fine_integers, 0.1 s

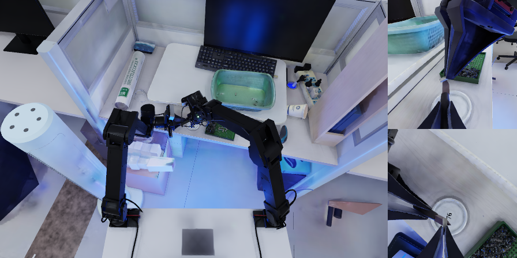R 429 15 20, 43 24 -87, 51 -86 1, 4. L 435 56 -9, 14 -98 -10, -99 -14 -7, 11. Camera -134 29 873, 51 -2 -86, 0 -100 2
42896,1542,1997,-28211,-7779,-7441,368,43522,5639,-858,13612,-12596,13091,1066

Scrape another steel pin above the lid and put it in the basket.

42720,1564,1228,-28169,-7840,-7405,0,43490,5609,-836,13596,-12604,13083,0
